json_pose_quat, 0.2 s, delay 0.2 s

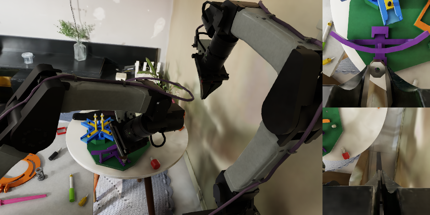R 270 -302 238, 42 0 -91, 1 -100 0, 1. L 235 -68 66, 56 36 -75, 51 -86 -3, 26. Camera -269 -20 560, 80 -24 -55, -21 -97 11
{"right": {"position": [0.270, -0.302, 0.238], "rotation": [0.000, 0.977, 0.004, 0.215], "gripper": 0.001}, "left": {"position": [0.235, -0.068, 0.066], "rotation": [0.107, -0.903, -0.242, -0.338], "gripper": 0.026}}

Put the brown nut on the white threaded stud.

{"right": {"rotation": [0.001, 0.977, 0.004, 0.214], "gripper": 0.002}, "left": {"position": [0.237, -0.071, 0.050], "rotation": [0.100, -0.903, -0.245, -0.338], "gripper": 0.000}}
